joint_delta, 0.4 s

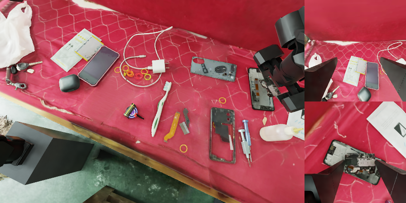R joints 26 140 123 -69 21 75, 469 -243 48, 22 -29 -93, -77 -64 2, 61. L joints 0 69 73 -46 -1 1, 345 405 277, 74 2 -67, 1 -100 -3, 86. Camera 143 34 479, 30 11 -95, 37 -93 1

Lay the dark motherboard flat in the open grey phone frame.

R498498499500500500494
